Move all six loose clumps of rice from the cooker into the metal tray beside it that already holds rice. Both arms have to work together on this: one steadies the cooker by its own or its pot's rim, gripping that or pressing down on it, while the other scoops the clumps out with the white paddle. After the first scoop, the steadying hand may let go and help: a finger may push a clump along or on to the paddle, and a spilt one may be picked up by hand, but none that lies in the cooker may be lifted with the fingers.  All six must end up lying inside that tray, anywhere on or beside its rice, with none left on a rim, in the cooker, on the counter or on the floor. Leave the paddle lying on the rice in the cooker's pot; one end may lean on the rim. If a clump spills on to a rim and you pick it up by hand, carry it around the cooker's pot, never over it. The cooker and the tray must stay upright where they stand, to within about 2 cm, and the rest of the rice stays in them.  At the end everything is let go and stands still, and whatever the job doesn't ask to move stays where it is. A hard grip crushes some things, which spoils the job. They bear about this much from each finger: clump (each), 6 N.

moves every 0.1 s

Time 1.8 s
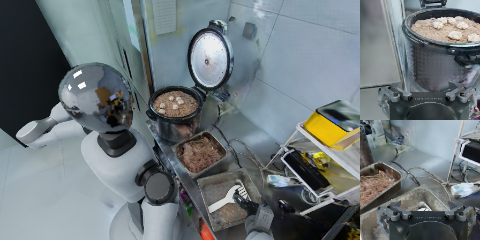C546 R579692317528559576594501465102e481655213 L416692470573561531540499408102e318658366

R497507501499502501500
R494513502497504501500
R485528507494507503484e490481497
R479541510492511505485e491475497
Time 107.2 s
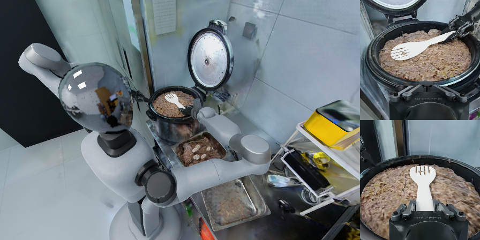C546 R499690460454548575586500552034e567627323 L450684467578562511514500401000e351575404

R500500500501500500523 L498505498
R500500500500500500521 L498505498
R499499500500500500507 L498505498
L498505498
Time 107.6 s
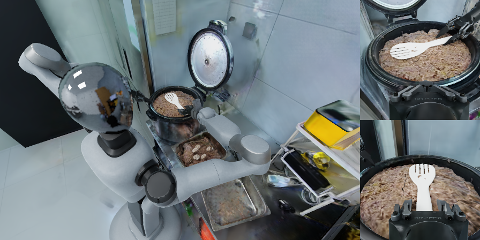C546 R499690460455548575586500551056e567628323 L450684467578562511514500401000e351575404

L498505498
L498505498
L498505498
R499496500 L498505498
R500492500 L498505498
R500482500 L498501498
R501475500 L498497498
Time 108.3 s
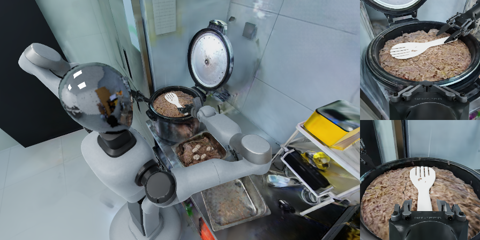C546 R499687460455548575586500551056e567626322 L450684467578562511515500401000e351575404

R503467496 L496487498
R507465490 L497477499
R515464479 L487473499
R520465469 L477473497
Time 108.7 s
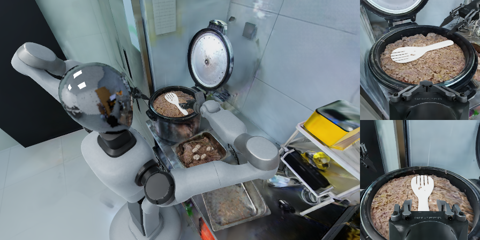C546 R501674455454548575586500552056e567620315 L447676465577563510514499401000e351572397

R521470469 L474478499
R517473472 L476481499
R512482480 L483487500
R508488488 L489491501
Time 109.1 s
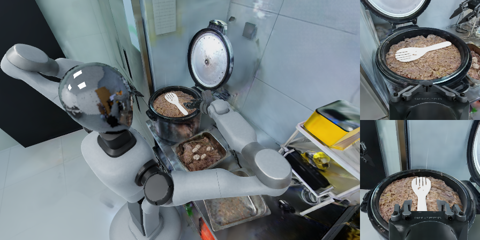C546 R509663444455547575586500551056e568617301 L438668464577563511514499401000e351570387

R503496494 L495496500
R501498498 L498499501
hold
hold
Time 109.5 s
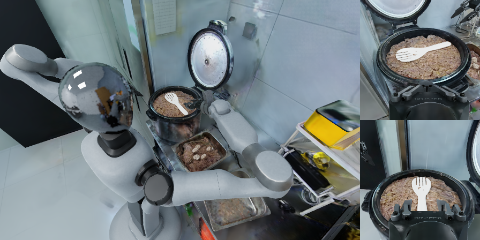C546 R509662443455547576586500551056e568617299 L437668464577563511514499401000e351570386

hold
hold
hold
hold
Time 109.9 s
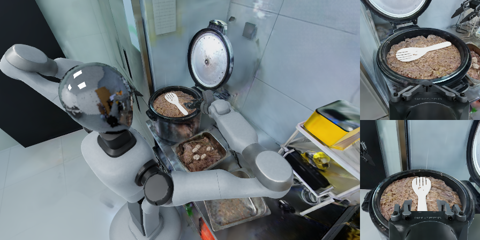C546 R509662443455548575586500551056e568617299 L437668465577563511515499401000e351570386

hold
hold
hold
hold
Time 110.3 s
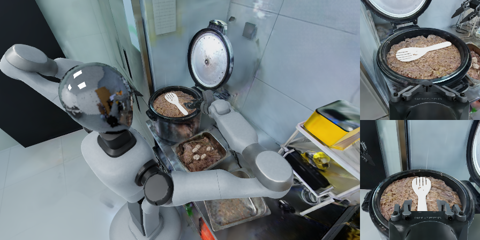C546 R509662443455548575586500551056e568617299 L437668465577563511515499401000e351570386

hold
hold
hold
hold
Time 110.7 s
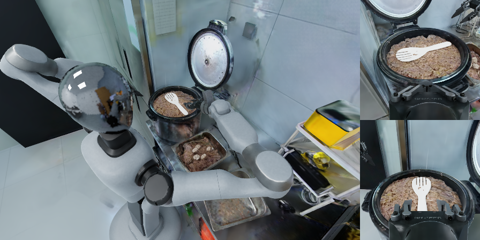C546 R509662443455548575586500551056e568617299 L437668465577563511515499401000e351570386

done
